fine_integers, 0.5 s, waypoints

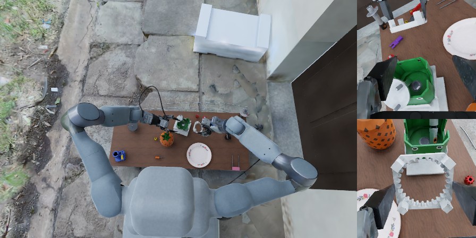R 410 -158 319, 17 55 -82, 96 -29 0, 70. L 409 -23 348, -7 -87 -49, -91 26 -33, 67. Camera 70 -38 1529, 31 1 -95, 3 -100 0
40995,-15766,31914,-21686,-16055,-6837,6981,40867,-2275,34780,11992,-19520,10883,6736

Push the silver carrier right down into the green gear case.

40859,-15769,31865,-21667,-16047,-6793,5714,46107,-315,33959,14154,-18068,8233,6612
